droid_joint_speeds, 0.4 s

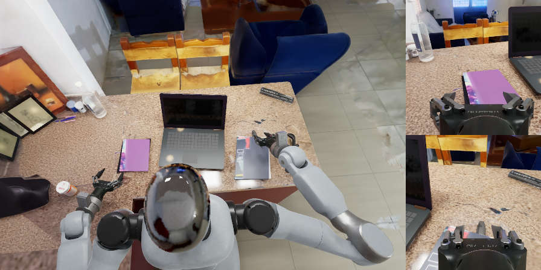R joints -142 19 93 130 87 -34 13, 428 -371 109, 74 15 -66, 17 -98 -3, 55. L joints 143 -70 -86 -138 -46 16 28, 292 363 108, 87 -22 -44, -24 -97 -1, 94. Camera -92 -48 1133, 47 -3 -88, -8 -100 -1

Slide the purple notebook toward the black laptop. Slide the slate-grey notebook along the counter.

[0.05, -1.19, -0.18, -0.29, 1.37, 0.41, 1.32, 0.58, -0.02, -0.26, 1.02, -0.06, 0.69, -0.51, -0.60, 0.12]
